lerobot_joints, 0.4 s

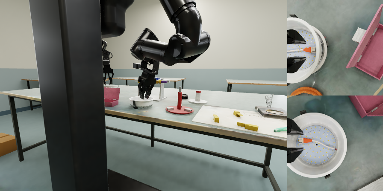R joints 3 -29 58 -132 43 89 56, 223 -80 64, 10 23 -97, 91 -42 0, 25. L joints 112 109 74 -115 -24 1 -61, 329 287 111, 0 0 -100, -63 78 0, 25. Camera -479 -451 212, 87 47 -18, 47 -88 0
{"right_j1.pos": 2.8, "right_j2.pos": -29.1, "right_j3.pos": 58.3, "right_j4.pos": -132.3, "right_j5.pos": 42.5, "right_j6.pos": 89.2, "right_j7.pos": 56.4, "right_grip.pos": 23, "left_j1.pos": 112.3, "left_j2.pos": 109.4, "left_j3.pos": 74.2, "left_j4.pos": -114.8, "left_j5.pos": -24.3, "left_j6.pos": 0.9, "left_j7.pos": -61.4, "left_grip.pos": 23}

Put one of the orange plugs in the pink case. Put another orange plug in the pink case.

{"right_j1.pos": 4.2, "right_j2.pos": -27.7, "right_j3.pos": 56.8, "right_j4.pos": -129.8, "right_j5.pos": 41.7, "right_j6.pos": 86.2, "right_j7.pos": 54.8, "right_grip.pos": 22, "left_j1.pos": 113.2, "left_j2.pos": 110.6, "left_j3.pos": 73.7, "left_j4.pos": -112.2, "left_j5.pos": -23.6, "left_j6.pos": 0.0, "left_j7.pos": -59.4, "left_grip.pos": 23}
